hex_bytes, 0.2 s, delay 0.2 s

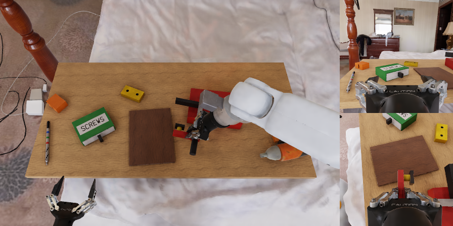R 53 764 355, -46 88 10, 20 0 98, 14. L -284 771 216, 11 11 99, 99 -5 -11, 101. Camera 987, 0 87 50, 100 1 0

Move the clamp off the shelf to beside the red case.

70384C76978480D8F8FFF800800800800800800000
